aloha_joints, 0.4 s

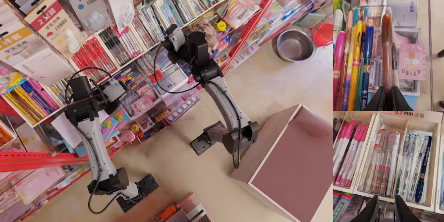R joints -11 76 74 -18 -20 -13, 424 -252 97, 93 17 -33, 21 -97 9, 17. L joints -17 109 121 -79 31 64, 373 22 28, 16 -59 -79, -99 -8 -14, 9. Camera 62 7 802, 18 -13 -98, -59 -81 0
[-0.303, 1.901, 2.103, -1.378, 0.542, 1.125, 0.09, -0.190, 1.331, 1.290, -0.321, -0.351, -0.220, 0.17]

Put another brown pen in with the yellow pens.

[-0.303, 1.849, 2.097, -1.344, 0.551, 1.119, 0.00, -0.190, 1.331, 1.290, -0.321, -0.351, -0.220, 0.18]
